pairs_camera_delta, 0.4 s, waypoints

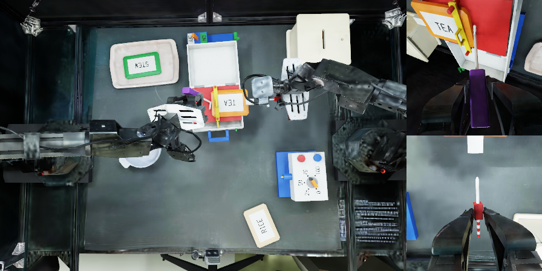R 212 -104 752, -14 9 99, -8 -99 8, 10. L -21 -100 696, 46 -49 74, -86 -5 50, 20. Camera 871, -2 -7 -100

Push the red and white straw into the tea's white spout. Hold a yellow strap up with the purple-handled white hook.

R: position x=-8 y=+2 z=+1 rotation rx=+0.6 ry=-0.3 rz=+1.5 grip=-10 | L: position x=+1 y=+1 z=-1 rotation rx=+0.0 ry=+0.1 rz=+0.2 grip=-20
